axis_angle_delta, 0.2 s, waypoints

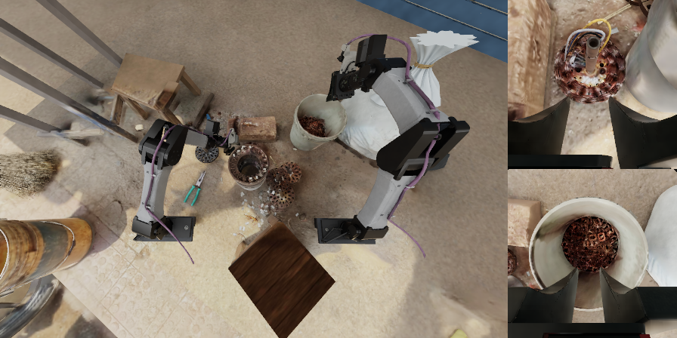R 564 -330 338, 54 8 -84, 14 -99 0, 30. L 415 105 93, 1 -88 -48, -100 0 -1, 53. Camera 97 12 884, 24 0 -97, 1 -100 0

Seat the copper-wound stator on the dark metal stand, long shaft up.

right position: 0.0 0.0 0.1; rotation: 0.94 0.07 0.33 0.3; gripper: 3.0
left position: -0.2 -0.1 0.0; rotation: -0.47 0.55 -0.69 0.9; gripper: 5.2
